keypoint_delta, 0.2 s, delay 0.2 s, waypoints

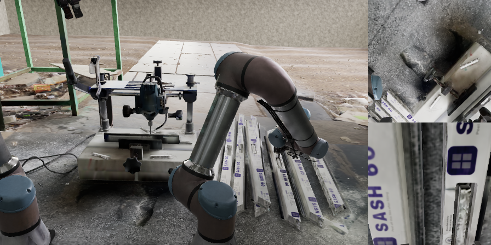R 503 693 1311, 7 87 49, -99 0 16, 64. L -351 58 1037, 25 96 9, -60 8 79, 87. Camera 772, 1 37 93, 100 -1 0

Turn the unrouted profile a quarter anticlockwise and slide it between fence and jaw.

R562449494505500500496499503 L501500498495499507501501500
